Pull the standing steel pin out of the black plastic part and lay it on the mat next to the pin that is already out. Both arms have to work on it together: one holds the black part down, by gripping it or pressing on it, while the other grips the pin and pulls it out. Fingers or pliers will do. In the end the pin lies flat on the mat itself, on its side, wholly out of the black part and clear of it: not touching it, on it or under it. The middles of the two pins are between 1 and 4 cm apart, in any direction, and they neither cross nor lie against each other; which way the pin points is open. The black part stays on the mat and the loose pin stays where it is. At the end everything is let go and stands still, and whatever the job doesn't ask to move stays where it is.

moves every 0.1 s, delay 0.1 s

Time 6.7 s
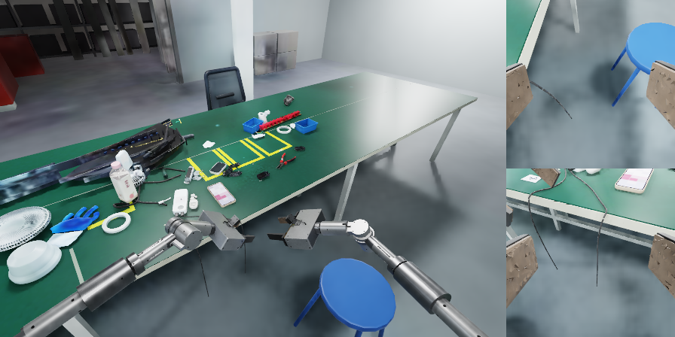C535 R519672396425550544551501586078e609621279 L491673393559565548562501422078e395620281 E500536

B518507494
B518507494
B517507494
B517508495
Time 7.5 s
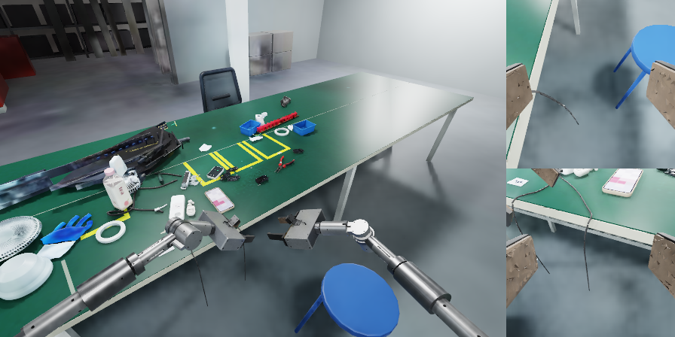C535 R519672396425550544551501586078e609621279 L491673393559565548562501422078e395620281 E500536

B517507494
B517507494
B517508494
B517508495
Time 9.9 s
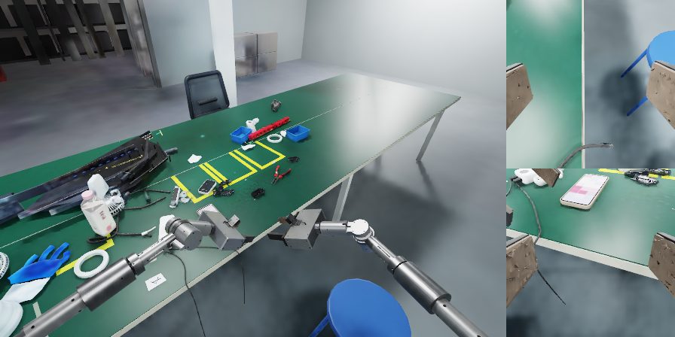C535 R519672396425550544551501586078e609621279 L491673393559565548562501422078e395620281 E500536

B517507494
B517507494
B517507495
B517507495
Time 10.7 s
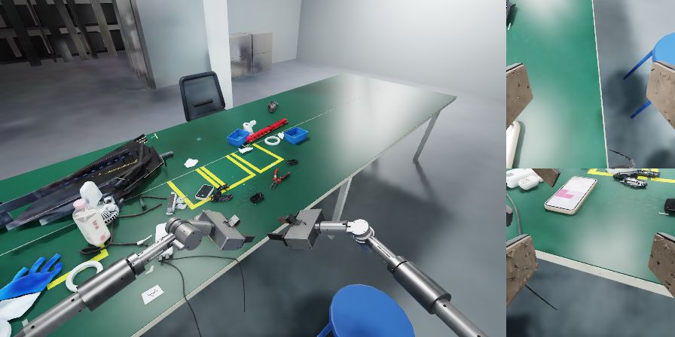C535 R519672396425550544551501586078e609621279 L491673393559565548562501422078e395620281 E500536

B517507494
B517507495
B517508495
B517508494
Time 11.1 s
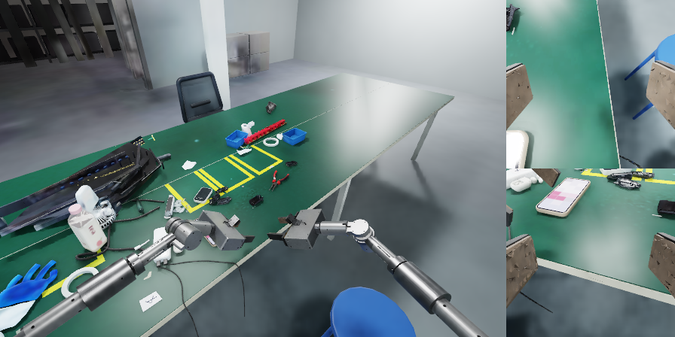C535 R519672396425550544551501586078e609621279 L491673393559565548562501422078e395620281 E500536

B517508494
B518507494
B518507495
B517507495
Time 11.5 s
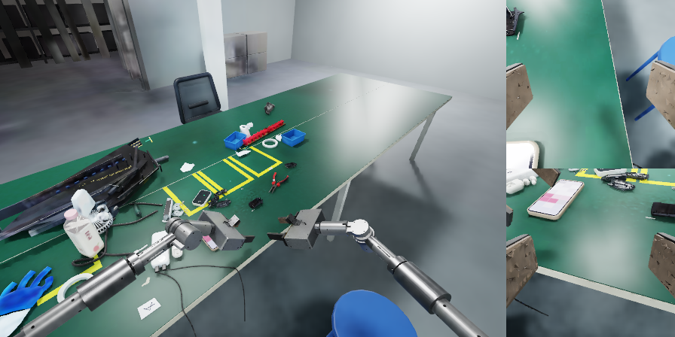C535 R519672396425550544551501586078e609621279 L491673393559565548562501422078e395620281 E500536

B517508494
B517508494
B517508494
B517507495
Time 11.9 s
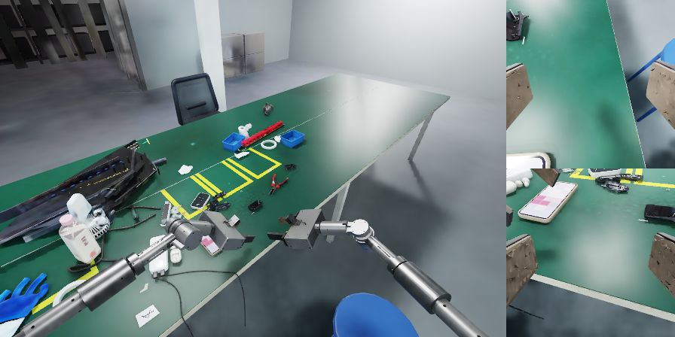C535 R519672396425550544551501586078e609621279 L491673393559565548562501422078e395620281 E500536

B517507495
B517507495
B517507494
B517508494
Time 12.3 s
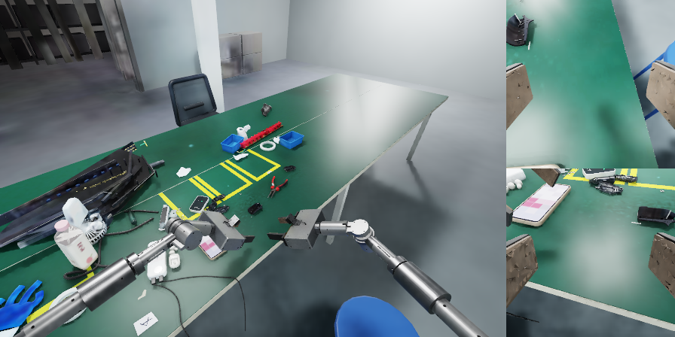C535 R519672396425550544551501586078e609621279 L491673393559565548562501422078e395620281 E500536

B517508495
B517508494
B517507494
B517507494
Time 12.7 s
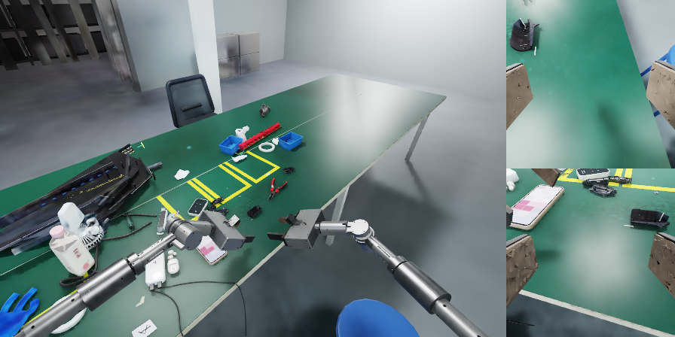C535 R519672396425550544551501586078e609621279 L491673393559565548562501422078e395620281 E500536

B517507495
B517508495
B517508495
B517508494
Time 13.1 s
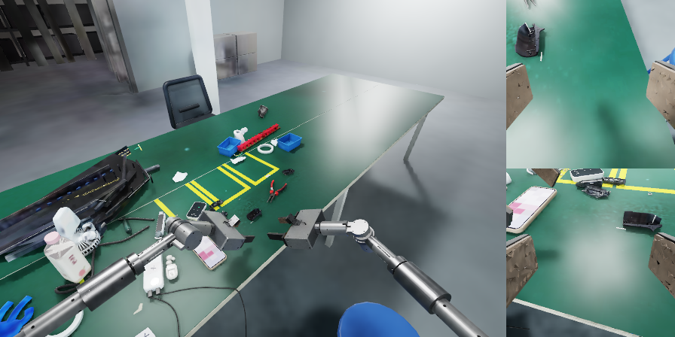C535 R519672396425550544551501586078e609621279 L491673393559565548562501422078e395620281 E500536

B517507494
B517507494
B517507495
B517508495
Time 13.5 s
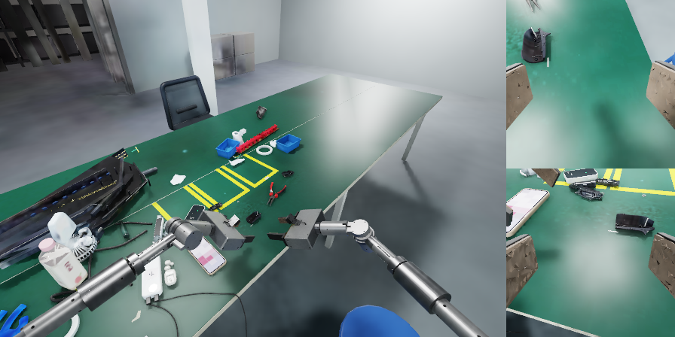C535 R519672396425550544551501586078e609621279 L491673393559565548562501422078e395620281 E500536

B517508495
B517508494
B517507494
B517507494
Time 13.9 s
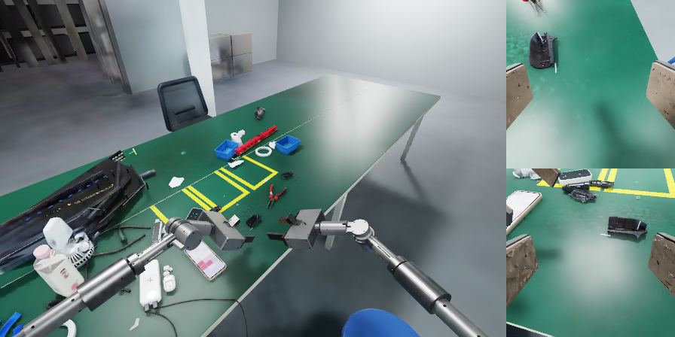C535 R519672396425550544551501586078e609621279 L491673393559565548562501422078e395620281 E500536

B517507494
B517508495
B517508495
B517508495
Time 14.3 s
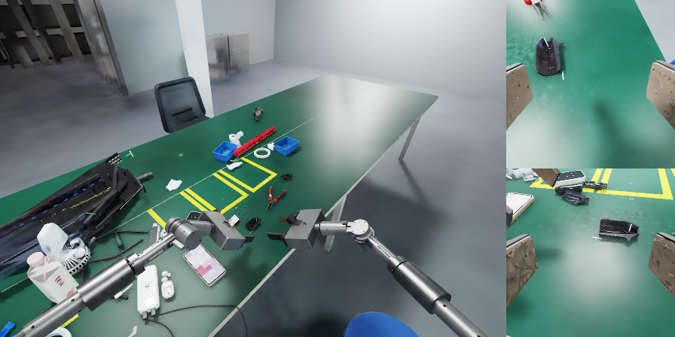C535 R519672396425550544551501586078e609621279 L491673393559565548562501422078e395620281 E500536

B517507495
B517507494
B517507494
B517508494
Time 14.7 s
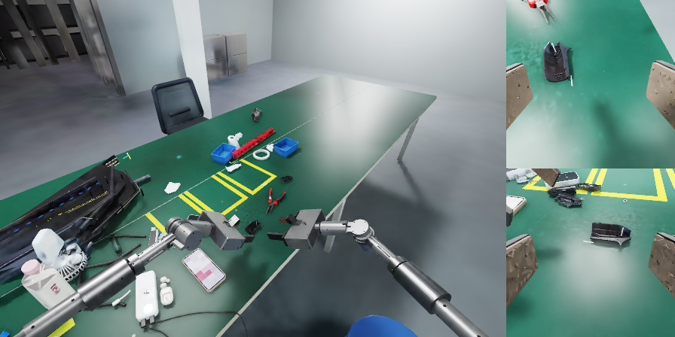C535 R519672396425550544551501586078e609621279 L491673393559565548562501422078e395620281 E500536

B517508494
B517508495
B517507495
B517507494
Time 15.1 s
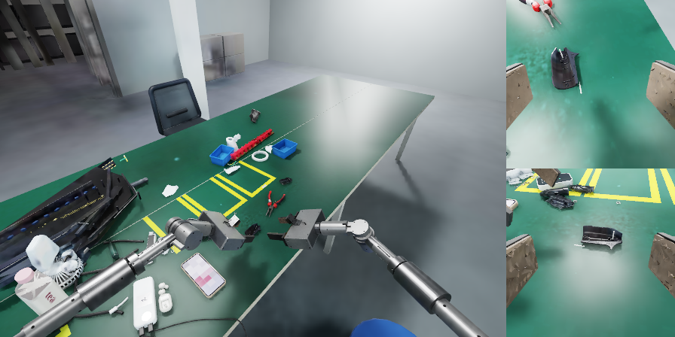C535 R519672396425550544551501586078e609621279 L491673393559565548562501422078e395620281 E500536

B517507494
B512506496
B508504498
hold
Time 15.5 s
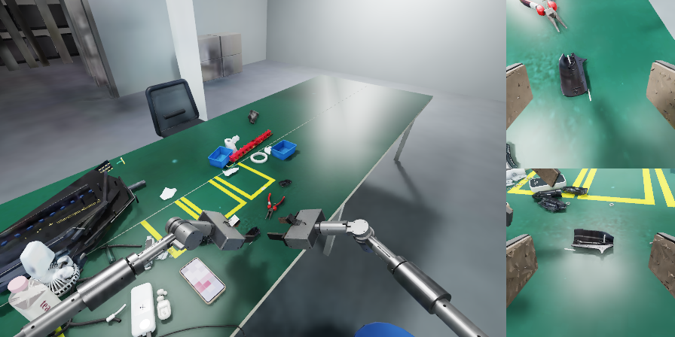C535 R519672396425550544551501586078e609621279 L491673393559565548562501422078e395620281 E500536

hold
hold
hold
R497505504500500500483 L502505504500499499478
R495509507500500500483 L504509507500498500478
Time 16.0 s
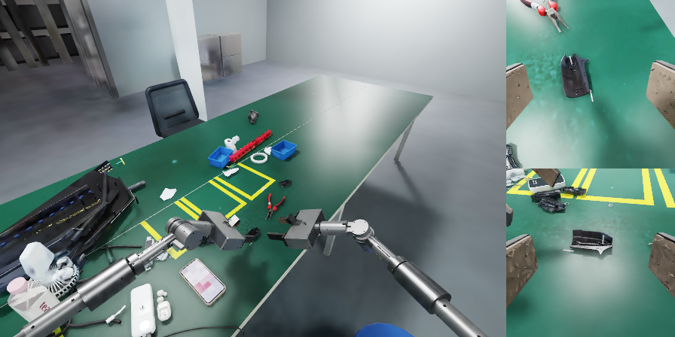C535 R519673397426550544551500586068e608620280 L492673394559565549563501422064e396620282 E500536

R493509508500500500494 L504511508500498500492
R493508507 L505509508500498500500
R494507507 L504509507
R495507506 L504507506500498500500
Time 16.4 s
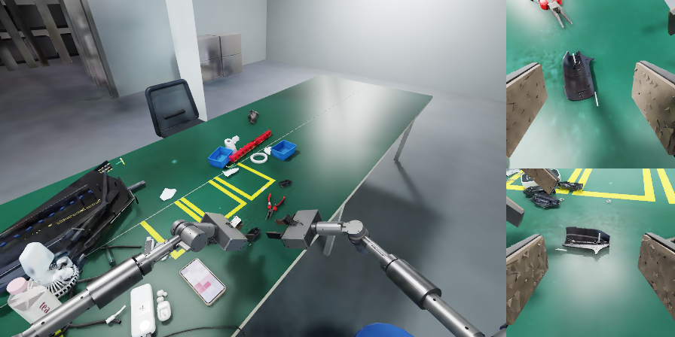C535 R517677400426550544551500586063e605619283 L493678397557565550565501424057e399620283 E500536

R495506505 L503506505
R495505505500500500483 L503506505500499500478
R496505505500500500483 L503506505500499500478
R496504504500500500493 L503505504500499500492
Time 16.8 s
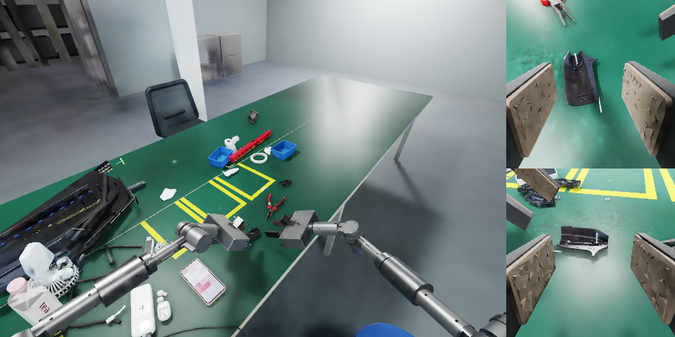C535 R515679402426550544551500586048e602618285 L494681399556565551567501426038e401619284 E500536

R497504504 L502504504
R497504503 L502504504500499500500
R497503503 L502504503
R497503503 L502504502
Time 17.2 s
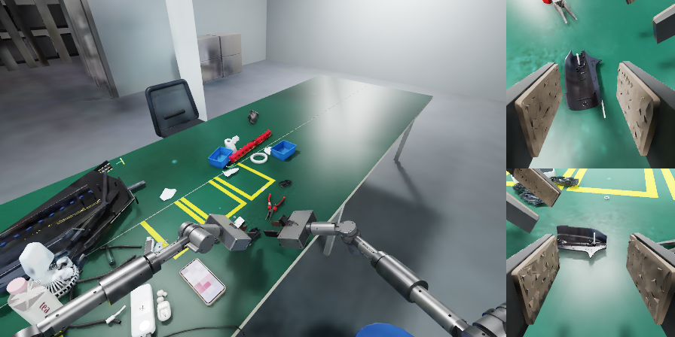C535 R514681403426550544551500586046e600618287 L495682400556565552568501426036e403619286 E500536

R498503503 L501503503500499500500
R498503502 L501503503
R498503502 L502503502
R498502503 L502503503500499499500
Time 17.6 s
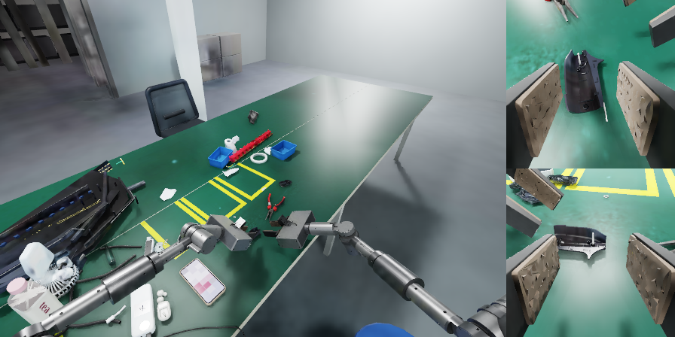C535 R513682404426550544551500586046e598617289 L496684401555565552568501427036e404618286 E500536

R498502503 L502503503
R497503502 L502503502
R497503502 L501503502
R498502503 L501503503500499500500
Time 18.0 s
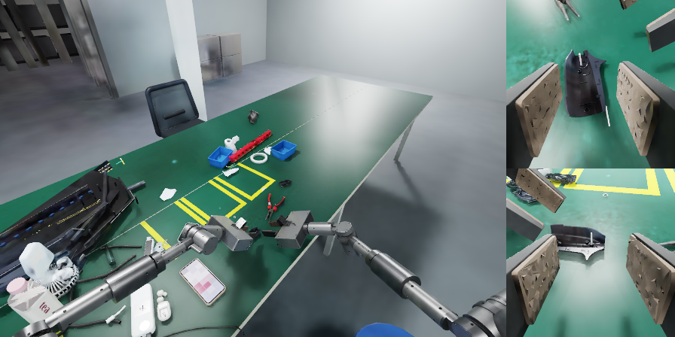C535 R512683405426550544551500586046e597616290 L496685402555565553569500428036e405618287 E500536

R498502503 L501503503
R498502502 L502502502
hold
hold
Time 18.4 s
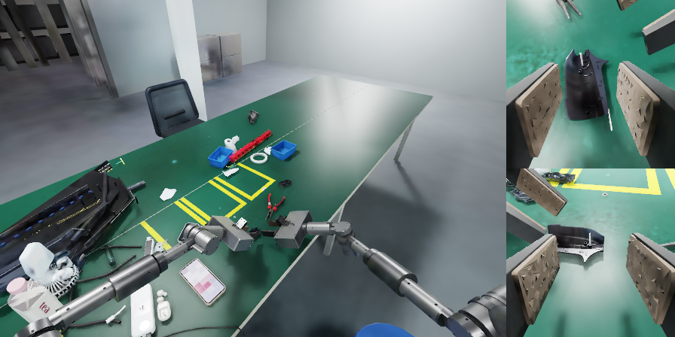C535 R512684406426550544551500586046e595615291 L497686403555565553570500428036e406617288 E500536

hold
hold
R498501500 L501503501500500501463
R497501501 L502505502500500501463
R498501501 L502504502500500500482
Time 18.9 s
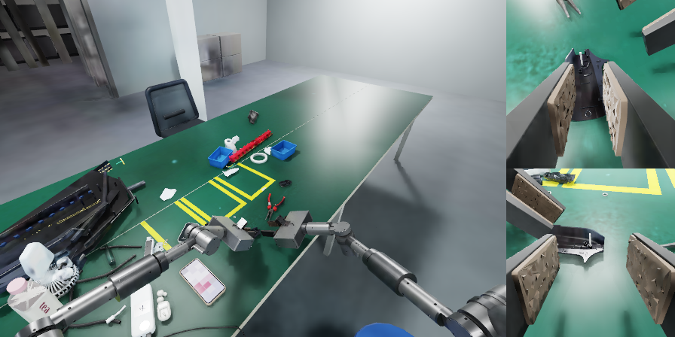C535 R511684406426550544551500586046e595615291 L497687404554565553570501428000e407617288 E500536

R498501501 L502504502
R497501501 L501505501
R497501501 L501505501
R498500501 L501504501
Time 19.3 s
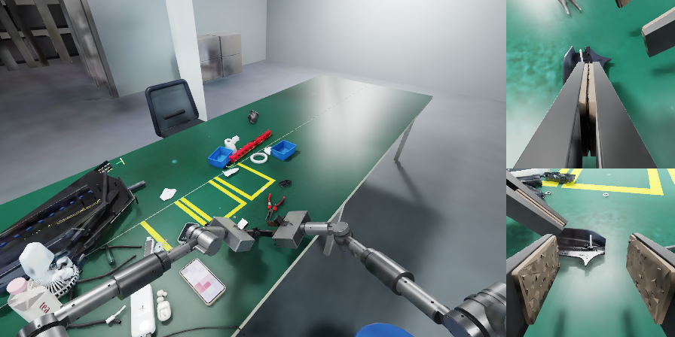C535 R510684407426550544551500586046e594615292 L497689404554565553570500429000e408616289 E500536

R498501501 L501503500
R498501501 L501503500
L500504500
R498501500 L500504501
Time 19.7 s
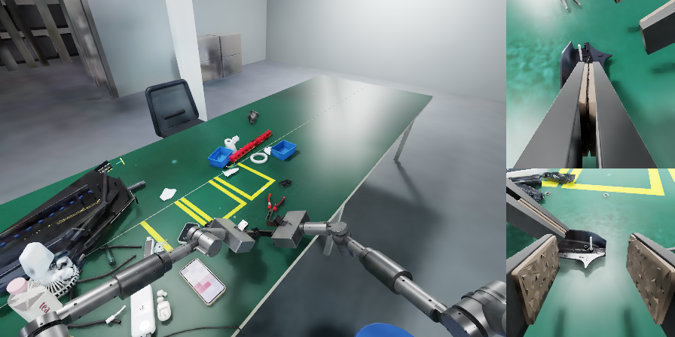C535 R509685407426550544551500586046e593614293 L497691404554565553570500429000e409616290 E500536

R498501501 L500505500
L501502500
R498500501 L500502500
R497501501 L499503499
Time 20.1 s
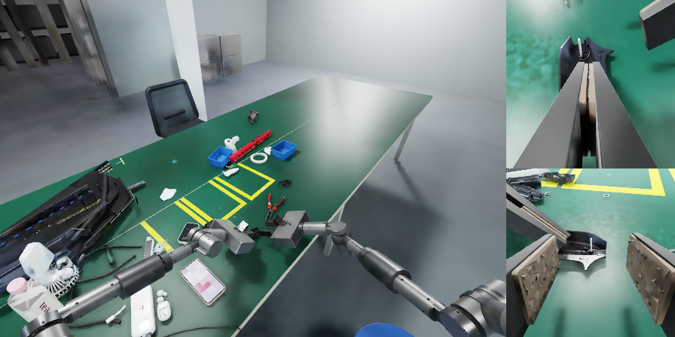C535 R509685407426550544551500586046e592614293 L497692404554565553570500429000e409616290 E500536

R497501501 L499504499
R497501501 L499504499
R497501501 L499504499
R497501501 L499503499e495499502
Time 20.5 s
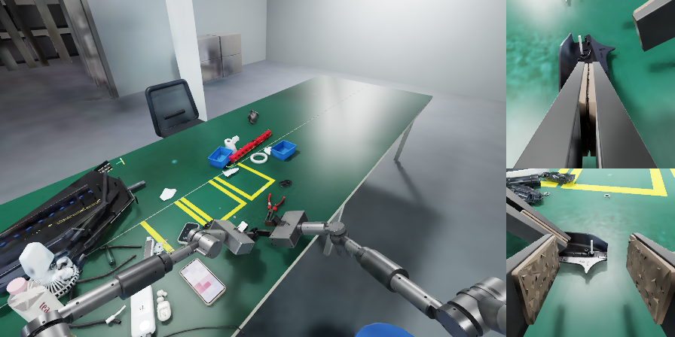C535 R508685408426550544551500586046e591613294 L497692405555564554570500429000e409616290 E500536

R498500501 Le495499503
hold
hold
hold
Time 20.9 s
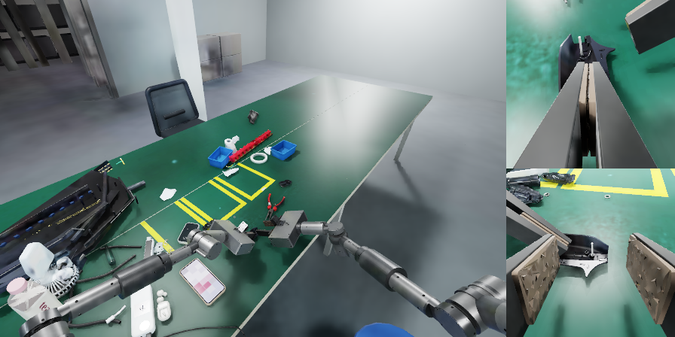C535 R507685408426550544551500586046e590613295 L497692405555564554570501428000e408615291 E500536

hold
R497501501500499500481
R495502503500499500481
R494502503500500500492
R495501502
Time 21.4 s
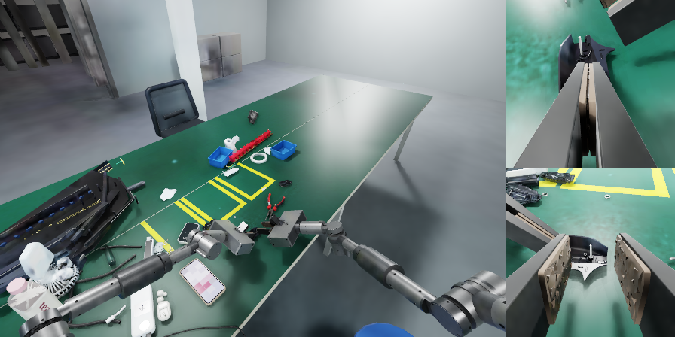C535 R506686409425550544551500586028e589611297 L497692405555564554570501428000e408615291 E500536

R496502502499500500482
R496502503500500500482
R495501502500500500493
R496501502
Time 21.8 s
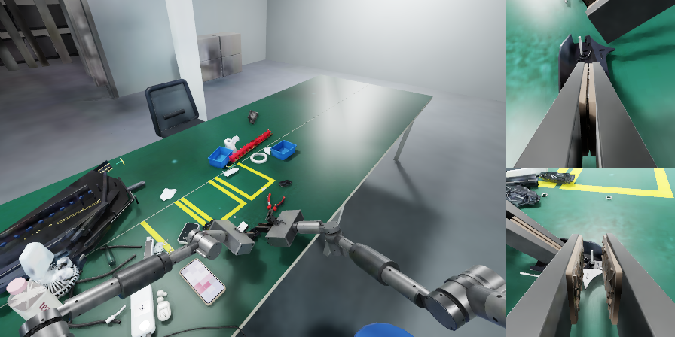C535 R504687409425550543550500586011e586609299 L497692405555564554570501428000e408615291 E500536

R497501502
R496501502
R496502502
R496502502
